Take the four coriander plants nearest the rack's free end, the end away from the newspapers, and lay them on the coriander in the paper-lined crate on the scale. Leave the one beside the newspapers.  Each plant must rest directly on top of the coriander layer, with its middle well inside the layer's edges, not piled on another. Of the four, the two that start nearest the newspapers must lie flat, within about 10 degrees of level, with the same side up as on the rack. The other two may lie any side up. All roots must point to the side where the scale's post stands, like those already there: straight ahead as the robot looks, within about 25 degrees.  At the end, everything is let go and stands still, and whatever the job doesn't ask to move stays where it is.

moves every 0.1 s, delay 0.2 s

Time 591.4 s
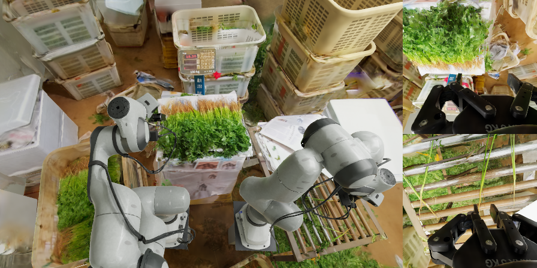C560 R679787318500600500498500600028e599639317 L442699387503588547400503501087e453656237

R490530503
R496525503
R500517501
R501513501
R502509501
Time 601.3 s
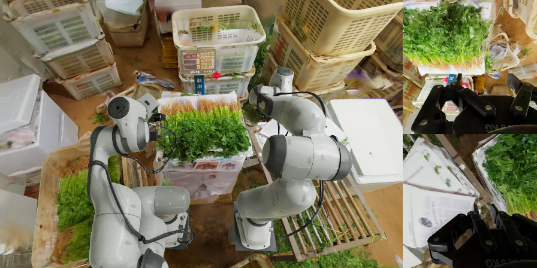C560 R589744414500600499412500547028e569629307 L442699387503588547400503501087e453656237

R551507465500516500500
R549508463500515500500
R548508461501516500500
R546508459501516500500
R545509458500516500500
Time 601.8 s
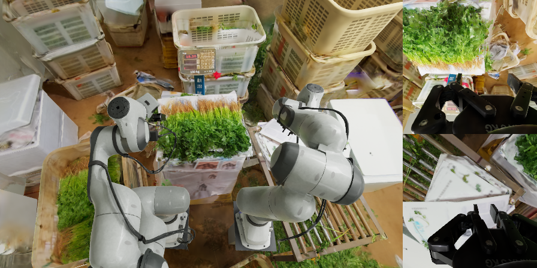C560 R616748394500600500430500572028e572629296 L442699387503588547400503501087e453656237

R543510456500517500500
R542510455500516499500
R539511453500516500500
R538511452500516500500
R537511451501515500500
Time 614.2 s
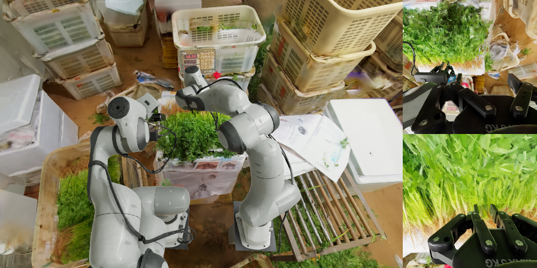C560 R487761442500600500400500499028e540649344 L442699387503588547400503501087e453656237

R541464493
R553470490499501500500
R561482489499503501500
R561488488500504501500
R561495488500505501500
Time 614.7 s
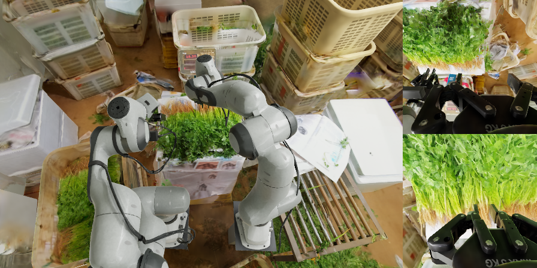C560 R503745440501600500400501500028e548641335 L442699387503588547400503501087e453656237

R561498489500505501500
R561500487500506501500
R560502484500507501500
R559504480500507501500
R559504479500507500500
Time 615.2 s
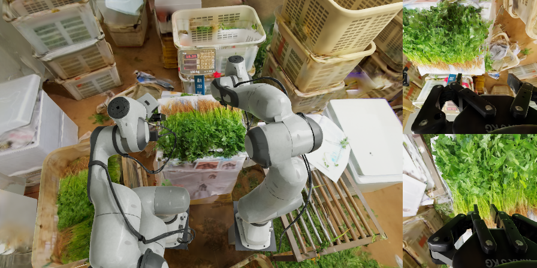C560 R537742434500600500401500511028e558633323 L442699387503588547400503501087e453656237

R559504477500507500500
R558504476501507500500
R557504474501508500500
R557505472500508500500
R555506470500508501500
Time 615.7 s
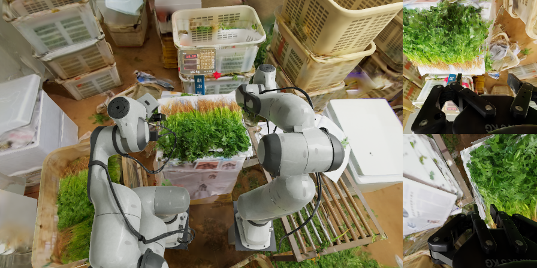C560 R572744420500600500404500527028e567630311 L442699387503588547400503501087e453656237

R555506469500509501500
R553507466501509500500
R551507465501509500500
R550508463500509500500
R551508462500509500500
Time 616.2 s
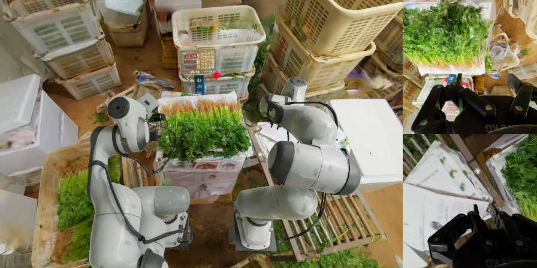C560 R601747403500600500410500544028e571629300 L442699387503588547400503501087e453656237

R548508461500509500500
R546509459501509500500
R545509457501509500500
R544509456500509500500
R543510455500509501500
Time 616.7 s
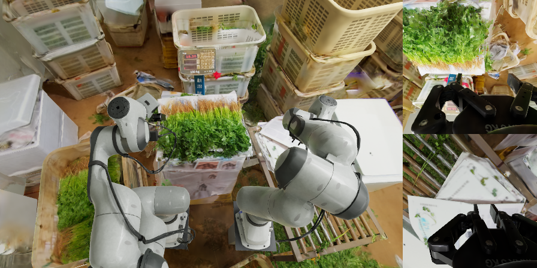C560 R627752381500600500420500560028e573629291 L442699387503588547400503501087e453656237

R541510455500509500500
R540511453500509500500
R538512452500508500500
R538512451501508500500
R537512450501508500500
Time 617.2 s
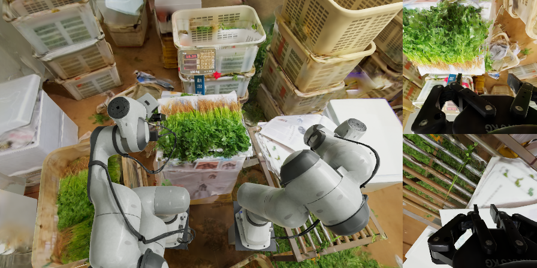C560 R649757355500600500432500573028e574629286 L442699387503588547400503501087e453656237

R534513449500508500500
R533513449500508500500
R532513449500507500500
R532512448500507501500
R531513447500507501500
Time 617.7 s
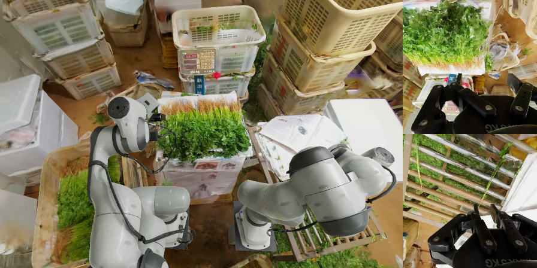C560 R667763326500600500445500583028e578630288 L442699387503588547400503501087e453656237

R530513447501506500500
R527515446501505500500
R525516445501505500500
R524521452500505500500
R521526458500504500500
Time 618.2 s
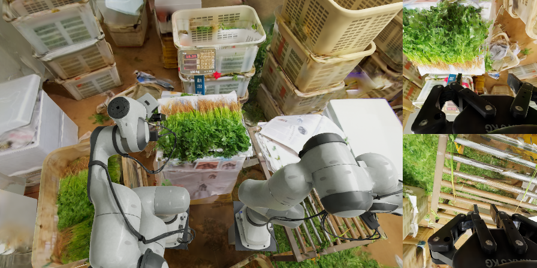C560 R681770296500600500456500590028e588632299 L442699387503588547400503501087e453656237

R514529473
R510529482
R506522494
R503517498
R502507502
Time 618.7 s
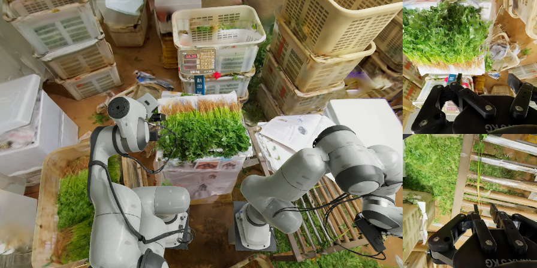C560 R688783278500600499460501592028e605641313 L442699387503588547400503501087e453656237

R501501501
hold
hold
hold
hold
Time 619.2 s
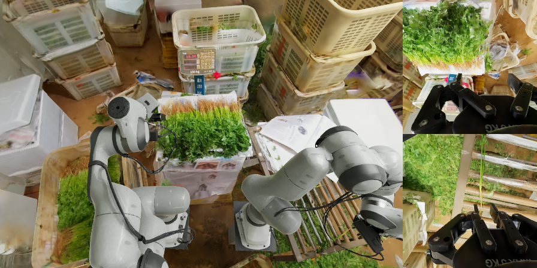C560 R689787278500600499460501592028e609644314 L442699387503588547400503501087e453656237

R495506499
R490512496
R487524494500501500500
R488530494500502500500
R493530496
R497526498
R501517500
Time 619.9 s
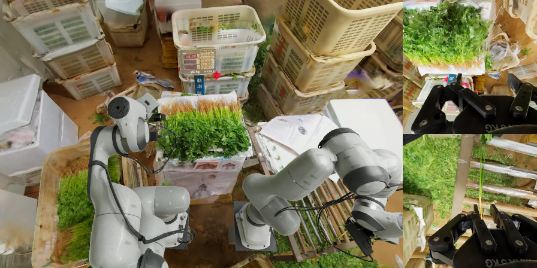C560 R683796276499600500461500592028e613646314 L442699387503588547400503501087e453656237

R501513499
R502509500
R501508501
R501507500
R501506500
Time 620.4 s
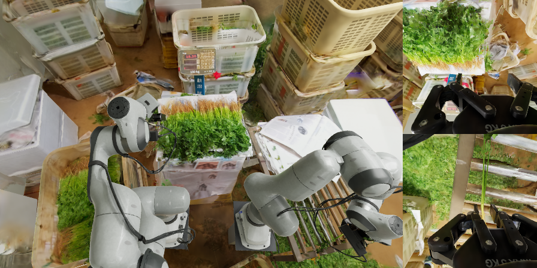C560 R682804276499600500462499592028e618651314 L442699387503588547400503501087e453656237

R501504499500500500472
R501502499500500500472
R501501500500500500475
R501501501500500500484
R500501500500500500493
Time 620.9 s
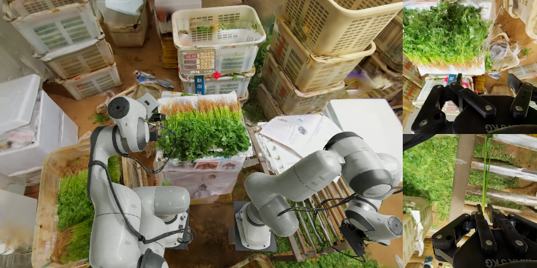C560 R682806276499600500461499592012e620652314 L442699387503588547400503501087e453656237

R500501500500500500495
R500500500500500500495
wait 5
R500495500
R500490500
R499481500
R498476500
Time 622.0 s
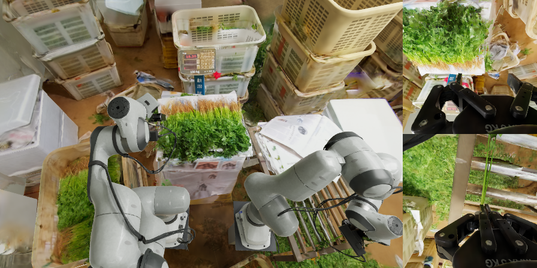C560 R683805276500600500461500592004e619652314 L442699387503588547400503501087e453656237

R497479500
R497485500
R497494500
R498498501
hold
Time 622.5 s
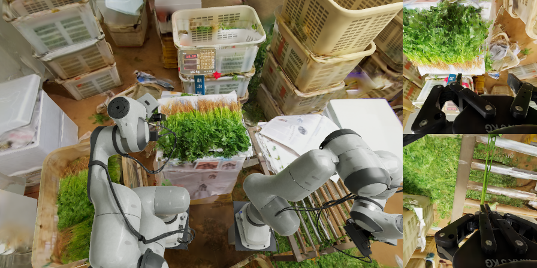C560 R683796276500600500461499592004e613646313 L442699387503588547400503501087e453656237

hold
hold
hold
R499491501
R499482502
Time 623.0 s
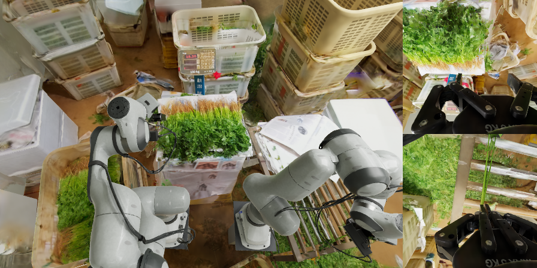C560 R683796276499600500461499592004e612645313 L442699387503588547400503501087e453656237

R495469512
R490462520500499500496
R482462537500497500496
R477466546500496500496
R475474552499495500496
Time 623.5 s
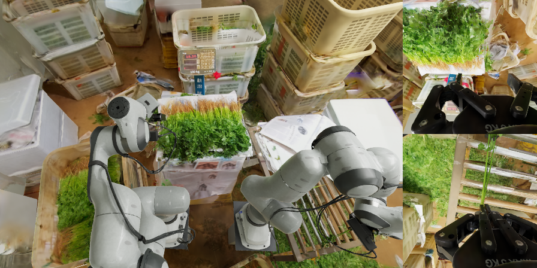C560 R681783283500600501460499592004e601638308 L442699387503588547400503501087e453656237

R476478553499495500496
R475483553499494500496
R474486553500494499496
R472488554500494499496
R470488554500493500496
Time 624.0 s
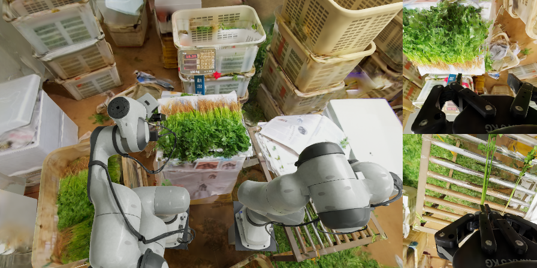C560 R669770312499600500450499587004e581630289 L442699387503588547400503501087e453656237

R470487553499492500496
R469487552499492500496
R466487551500492500496
R465487550500492500496
R464488549500492500496
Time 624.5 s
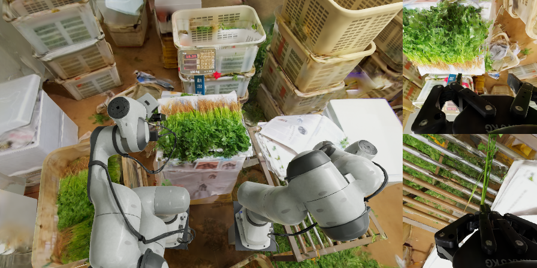C560 R653764341500600500438500578004e576630285 L442699387503588547400503501087e453656237

R462489550500492500496
R461488549500492501496
R460488547500491501496
R459489546500491500496
R457490545500491500496
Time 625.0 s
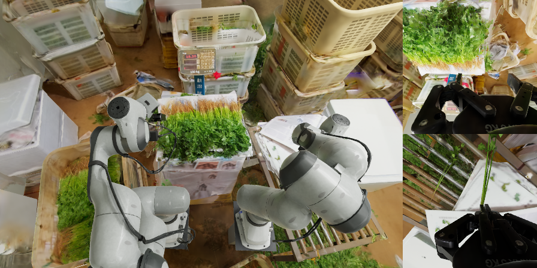C560 R633758368500600500425500567004e574629287 L442699387503588547400503501087e453656237

R455491544500491500496
R454490543500492501496
R453491540500492501496
R451491539500491501496
R450491537500491500496
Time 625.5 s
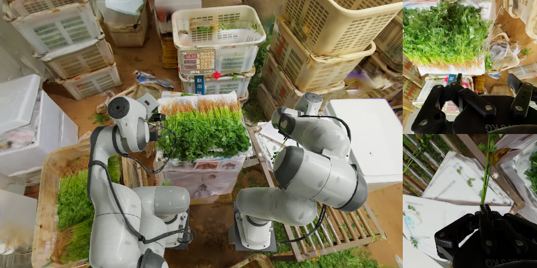C560 R610753392500600500415500552004e573629295 L442699387503588547400503501087e453656237

R448492536499491500496
R446493534499492500496
R446493533500492501496
R445493530500492501496
R444493528500492501496
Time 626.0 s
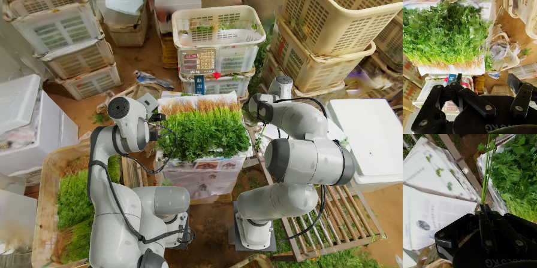C560 R583748412500600500407500537004e569629306 L442699387503588547400503501087e453656237

R441494526499492500496
R441496524499493500496
R441496522500493500496
R440495521500493501496
R439496517499494501496
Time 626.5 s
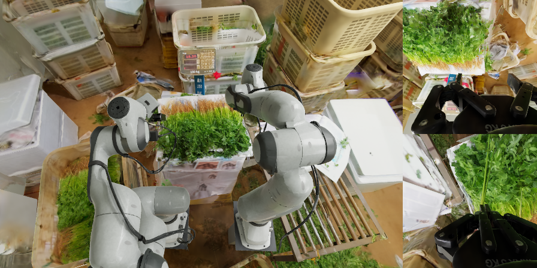C560 R553745426501600500402500522004e563631317 L442699387503588547400503501087e453656237

R438496516499494501496
R437497515500495500496
R437497513500495500496
R438498510499496500496
R438499508499497500496
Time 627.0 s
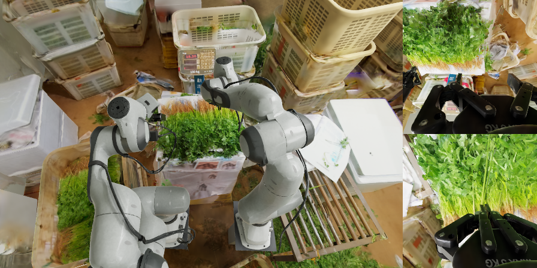C560 R520743436500600500401500510004e554636328 L442699387503588547400503501087e453656237

R437502506
R436505504
R441512504
R445517504
R457524504
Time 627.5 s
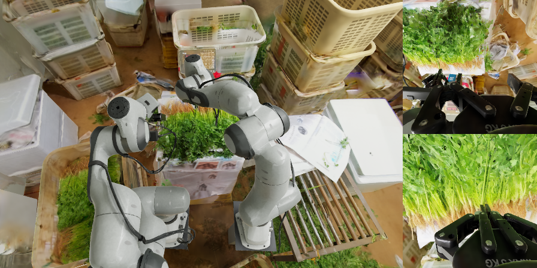C560 R490744439500600500400500507004e544643337 L442699387503588547400503501087e453656237

R465527503
R480527503
R487525503
R495519502
R497514502
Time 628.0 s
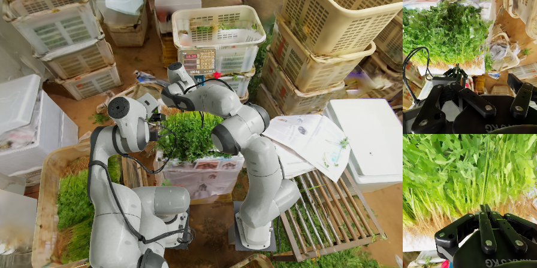C560 R468758441501600499400501507004e533655346 L442699387503588547400503501087e453656237

R498509501
R498508500
R498505500
R499503500
R499503500
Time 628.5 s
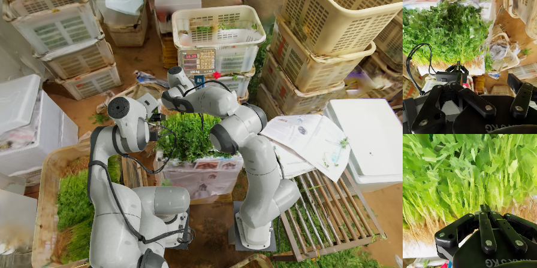C560 R468763441501600500400501507004e532657348 L442699387503588547400503501087e453656237

R499503500
R499503500
R499502500
R499502500
R499502500
R499502500
R499502500
R498501500500500501524
R498501500500500501524
R499500500500500501522
R500496501500500500513
R500487500
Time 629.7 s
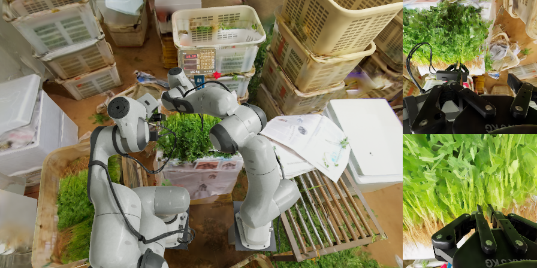C560 R467764441500600500400500507019e532657348 L442699387503588547400503501087e453656237

R500480499
R504465499
R508456499
R518449499
R524448499
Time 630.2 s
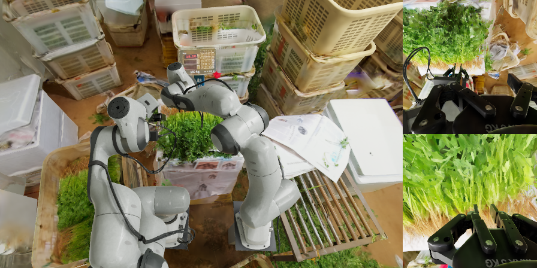C560 R468754441500600500400500507028e534654346 L442699387503588547400503501087e453656237

R526459499
R525469499
R518483499
R513488499
R505495498
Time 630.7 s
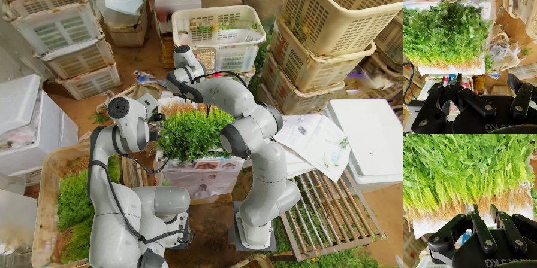C560 R480733441500600500400500507028e540646339 L442699387503588547400503501087e453656237

R502498498
hold
hold
R500498500
R500498500
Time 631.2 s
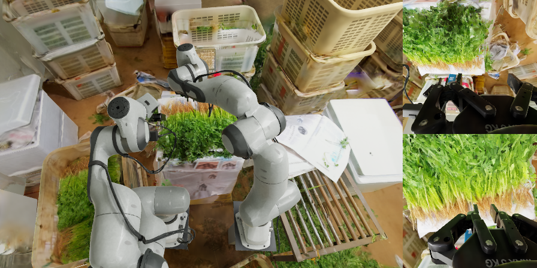C560 R482731441500600500400500507028e542644338 L442699387503588547400503501087e453656237

hold
hold
hold
hold
hold
hold
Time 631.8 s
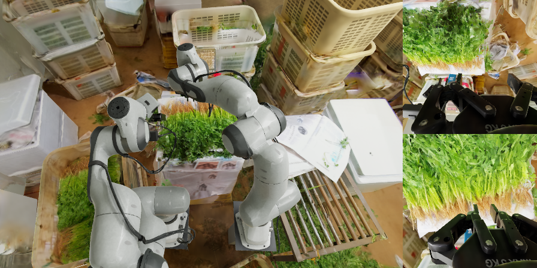C560 R482731441500600500400500507028e542644338 L442699387503588547400503501087e453656237

hold
hold
hold
hold
hold
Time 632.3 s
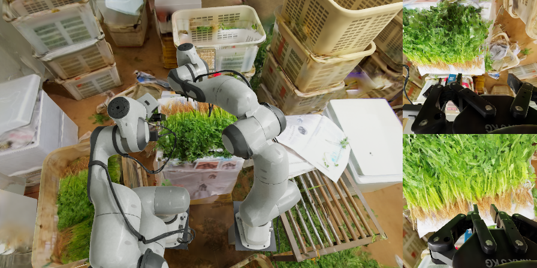C560 R482731441500600500400500507028e542644338 L442699387503588547400503501087e453656237

hold
hold
hold
hold
hold
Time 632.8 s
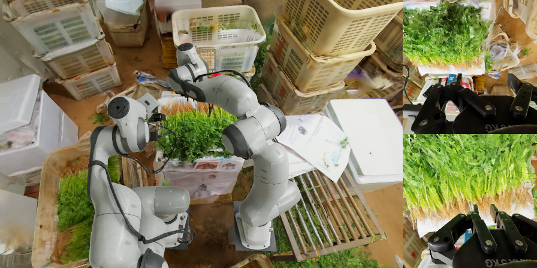C560 R482731441500600500400500507028e542644338 L442699387503588547400503501087e453656237

done
